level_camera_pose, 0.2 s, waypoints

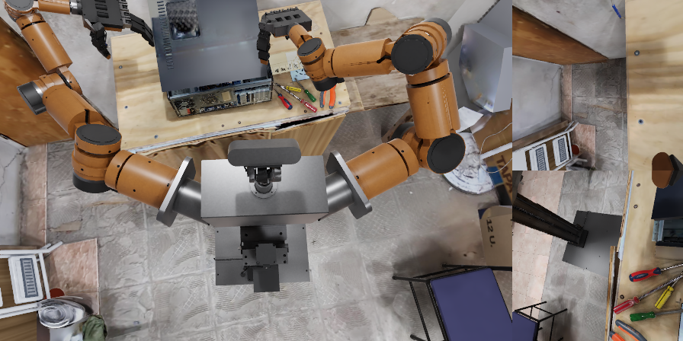R 48 993 735, -18 89 -42, -40 -45 -80, 150, tips -94 -46 167, -177 -202 126, -161 -231 111, -38 -91 42, -19 -109 35. L -521 995 761, -31 92 -25, 51 38 77, 146, tips -94 47 167, -173 200 128, -150 225 125, -36 90 44, -18 109 35. Camera 1280, -1 96 27, 100 1 0
R512748434482589458460455420150t500500500i500500500m500500500r500500500l500500500 L370749440469592475551538577146t500500500i500500500m500500500r500500500l500500500

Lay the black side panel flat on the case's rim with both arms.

R511750432483589457460454421150m501501501l500500499 L369750439469592475551539577151t500499500l500500499
